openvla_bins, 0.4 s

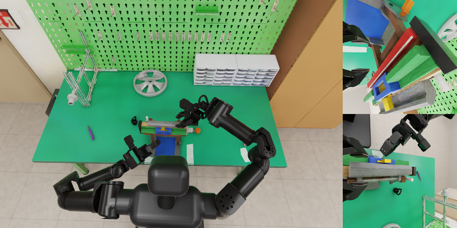R 38 45 1240, -69 34 64, 7 -85 52, 52. L -96 185 1329, 60 -37 71, 58 -41 -70, 53. Camera 1428, 0 -54 -84

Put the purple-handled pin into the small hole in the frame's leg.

127 128 128 128 128 128 124 93 129 142 127 105 126 126
